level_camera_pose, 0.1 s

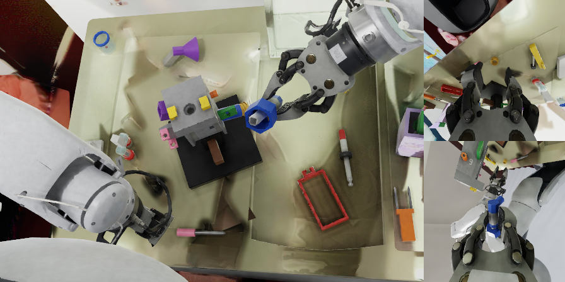R -53 590 262, -83 49 -28, 51 42 -75, 20. L -300 796 147, 1 100 1, -82 1 57, 44. Camera 847, -21 92 34, 97 23 0
R487647316417549472551542425020 L425699287501600501418501557044

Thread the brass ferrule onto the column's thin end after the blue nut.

R487647315417549472551542425000 L424700287501600501419500558044
